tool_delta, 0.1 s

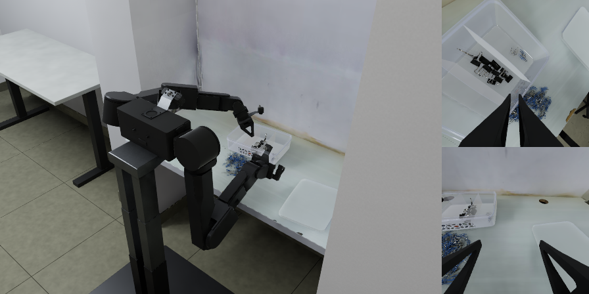R 228 1094 1461, 61 36 71, 76 -1 -65, 99. L 149 1093 1707, 44 88 -18, 8 -24 -97, 13. Camera 1214, 0 56 83, 100 0 0

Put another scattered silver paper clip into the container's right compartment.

R500500500500500500499 L481480481497498518502
